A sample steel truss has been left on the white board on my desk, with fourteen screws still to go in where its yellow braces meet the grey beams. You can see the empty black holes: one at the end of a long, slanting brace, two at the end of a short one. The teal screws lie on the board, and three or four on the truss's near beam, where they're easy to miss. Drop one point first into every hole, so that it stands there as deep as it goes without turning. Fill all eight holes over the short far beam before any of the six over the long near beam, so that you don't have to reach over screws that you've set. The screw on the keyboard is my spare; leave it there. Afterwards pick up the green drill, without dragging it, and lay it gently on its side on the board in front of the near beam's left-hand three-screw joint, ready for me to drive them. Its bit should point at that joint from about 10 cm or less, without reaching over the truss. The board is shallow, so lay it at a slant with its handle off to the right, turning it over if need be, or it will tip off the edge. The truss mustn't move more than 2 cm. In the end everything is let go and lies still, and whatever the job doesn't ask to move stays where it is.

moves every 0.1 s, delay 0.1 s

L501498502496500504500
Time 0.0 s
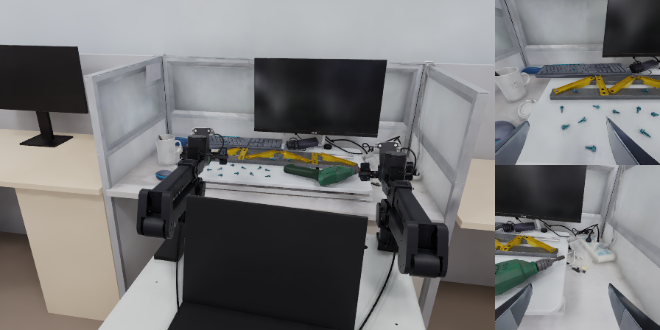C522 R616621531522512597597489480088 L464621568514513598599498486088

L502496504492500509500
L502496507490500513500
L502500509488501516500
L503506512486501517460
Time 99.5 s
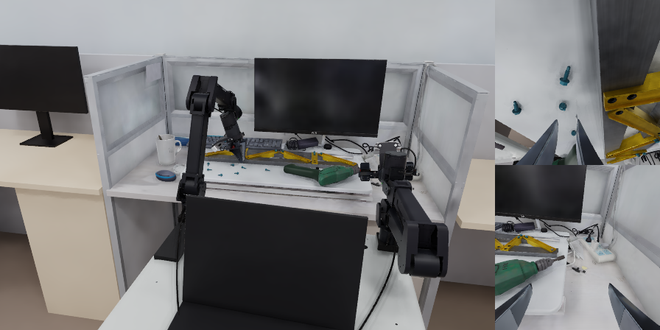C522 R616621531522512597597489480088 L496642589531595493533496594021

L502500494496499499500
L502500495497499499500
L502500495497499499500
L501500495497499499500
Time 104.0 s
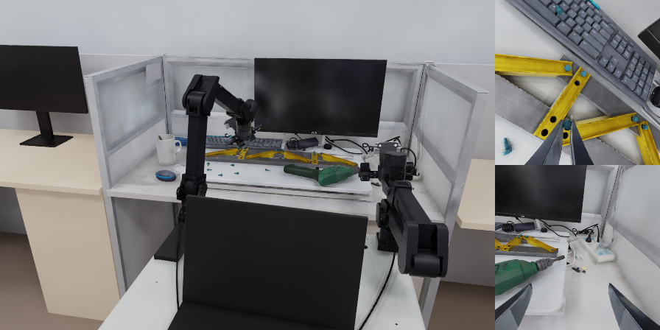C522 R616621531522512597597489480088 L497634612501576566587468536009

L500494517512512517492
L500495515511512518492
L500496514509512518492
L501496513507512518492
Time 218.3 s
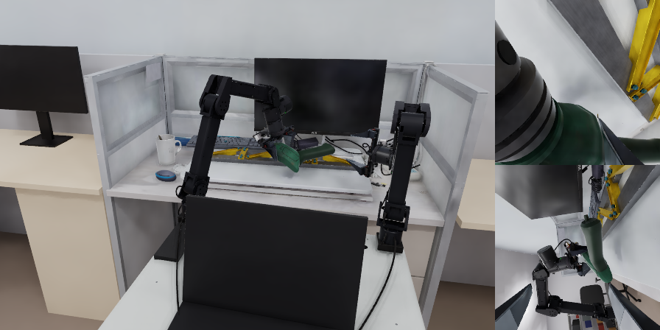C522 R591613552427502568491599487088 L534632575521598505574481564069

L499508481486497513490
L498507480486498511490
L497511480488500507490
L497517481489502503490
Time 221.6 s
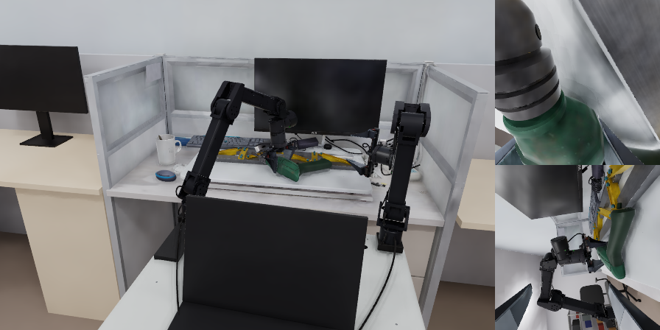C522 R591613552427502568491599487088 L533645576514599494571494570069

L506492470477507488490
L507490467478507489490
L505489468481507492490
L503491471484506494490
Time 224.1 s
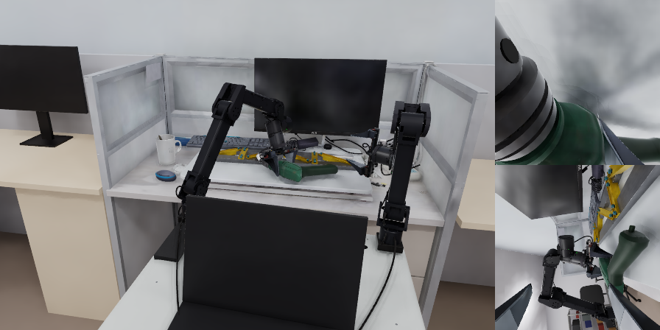C522 R591613552427502568491599487088 L535643563524590464577505564069

L499499502
L498500505
L496501506
L496503507
L496506505
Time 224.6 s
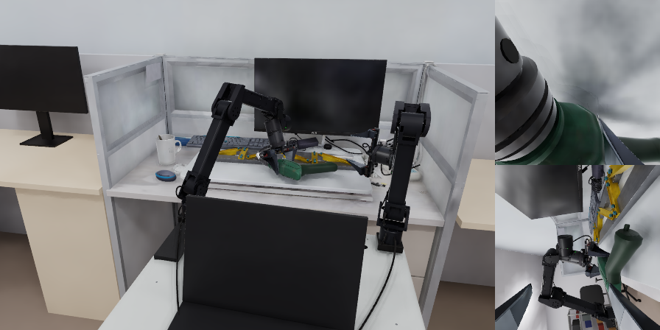C522 R591613552427502568491599487088 L534642565525590465577504564069

L497508504
L499511502
L500512501
L500511501
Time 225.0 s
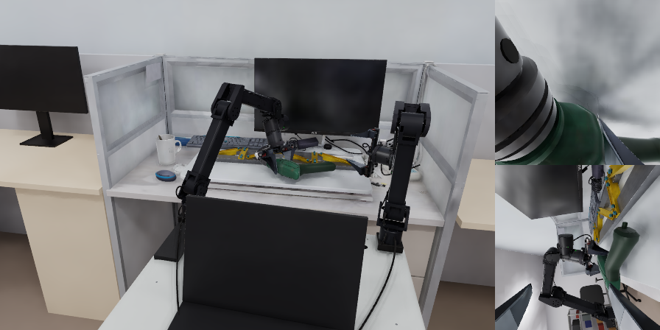C522 R591613552427502568491599487088 L534643566525590465577503564069

L499511500
L498511499
L498511499
L499510500
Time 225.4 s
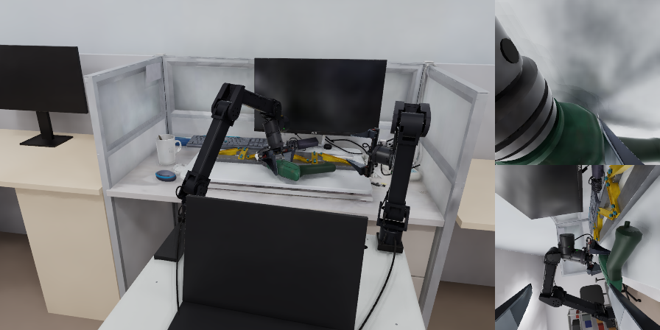C522 R591613552427502568491599487088 L534644566526590465577503564069

L499509500
L499508499
L498508499
L498508499
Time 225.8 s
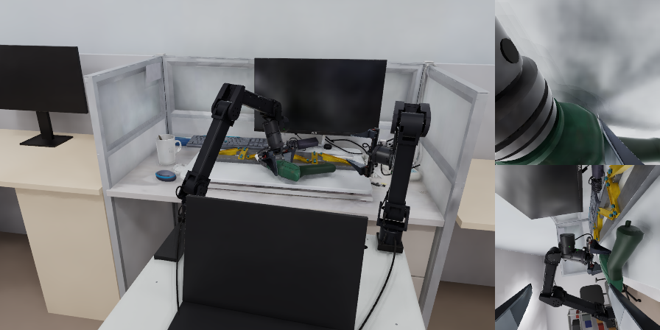C522 R591613552427502568491599487088 L534645566525590465577503564069

L499506499
L499503500
hold
hold
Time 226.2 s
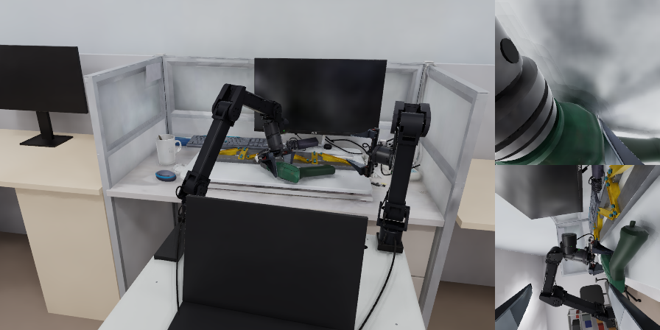C522 R591613552427502568491599487088 L534646566525590464577504564069

L499503500
L499504501
L500504501500500500520
L500504501500500501520
L499504501501500501517
L494513500502501506500
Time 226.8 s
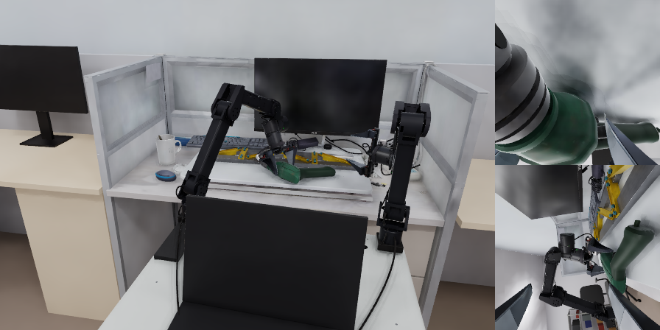C522 R591613552427502568491599487088 L536643566530588463576501565086

L493514500502501507500
L492514500502501507500
L493513500502501506500
L492506502501500505500
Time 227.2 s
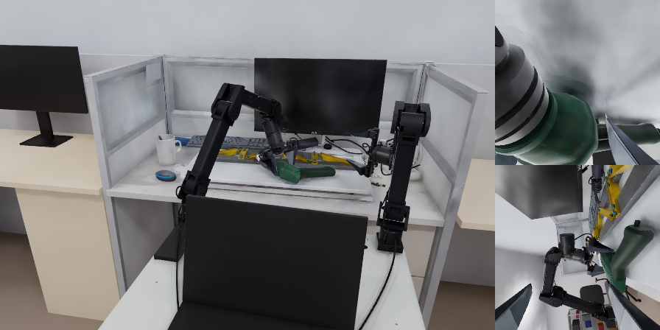C522 R591613552427502568491599487088 L535644566529589464577501564087

L491500504500500505500
L488490507500500505500
L484483513502500506500
L480476517503500506500
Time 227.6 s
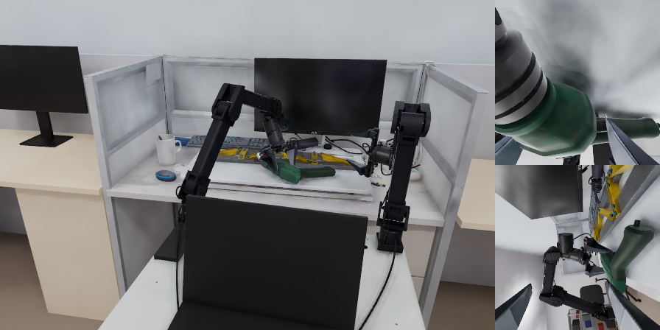C522 R591613552427502568491599487088 L536639567530587462577501564087

L477474519503500507500
L477476517502500508500
L477478515502500508500
L480491510502500508500
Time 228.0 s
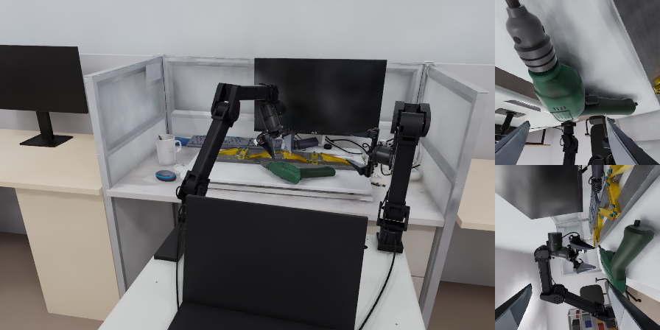C522 R591613552427502568491599487088 L533626572532587463577500564087

L484502506502501508500
L487508505502501508500
L488508506503500508500
L488507506503500507500
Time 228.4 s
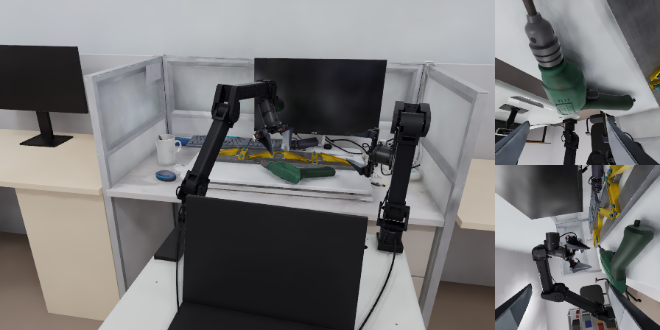C522 R591613552427502568491599487088 L532625572531587462577501564087

L488507506503500507500
L490506505503500506500
L493504503502500505500
L496503502
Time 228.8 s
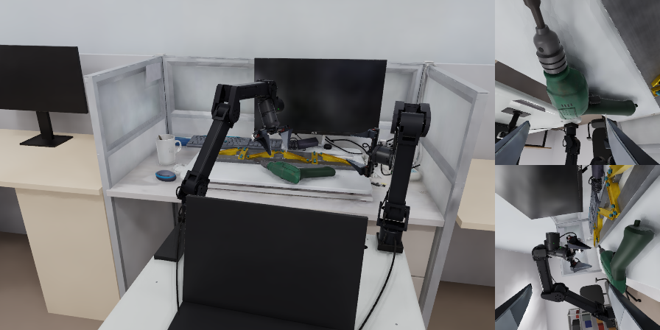C522 R591613552427502568491599487088 L529626573526590464577503563087

L498501501
hold
hold
hold
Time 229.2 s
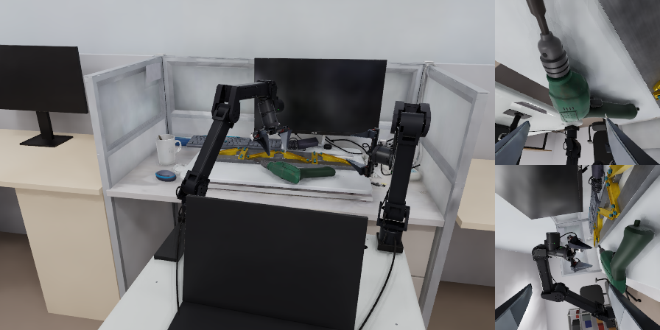C522 R591613552427502568491599487088 L529627574525590464577504563087

hold
hold
hold
hold
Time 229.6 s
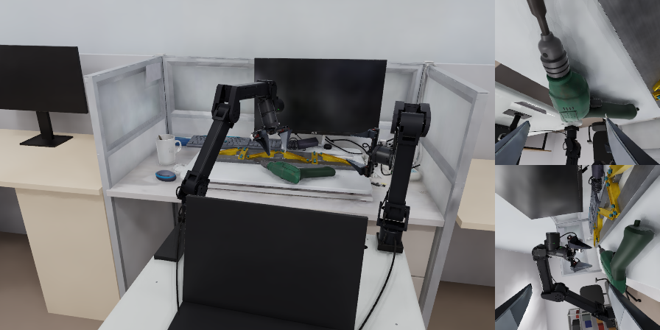C522 R591613552427502568491599487088 L529627574525590464577504563087

hold
hold
hold
hold
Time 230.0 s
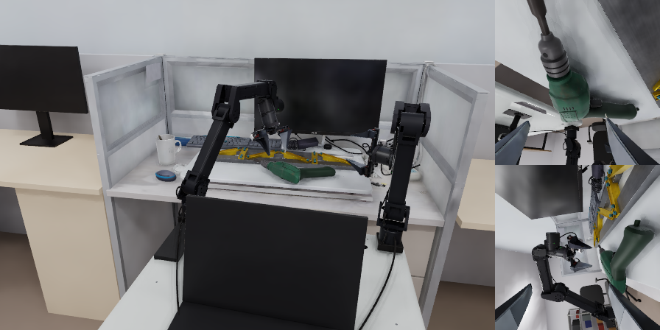C522 R591613552427502568491599487088 L529627574525590464577504563087

hold
hold
hold
hold
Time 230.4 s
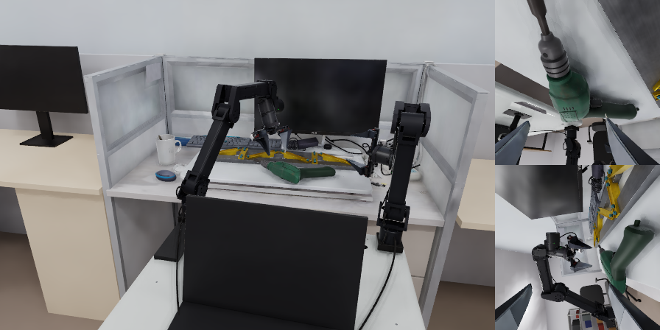C522 R591613552427502568491599487088 L529627574525590464577504563087

done
